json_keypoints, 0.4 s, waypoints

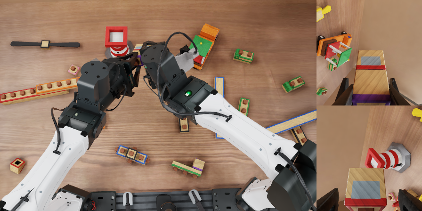R 391 28 234, 80 26 -53, -50 -20 -84, 60. L 371 71 240, 79 -50 -35, 50 19 85, 31. Camera 27 25 885, 31 -2 -95, -3 -100 1
{"right": {"points": [294.6, -2.8, 298.6, 411.2, 36.2, 268.5, 371.1, 20.4, 200.5]}, "left": {"points": [275.6, 130.8, 281.9, 383.2, 75.7, 261.1, 358.0, 66.2, 218.0]}}

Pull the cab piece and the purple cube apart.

{"right": {"points": [297.4, -5.3, 298.4, 399.0, 27.8, 242.8, 389.1, 23.9, 225.9]}, "left": {"points": [276.1, 131.1, 282.7, 375.5, 72.7, 247.8, 365.5, 69.2, 230.9]}}
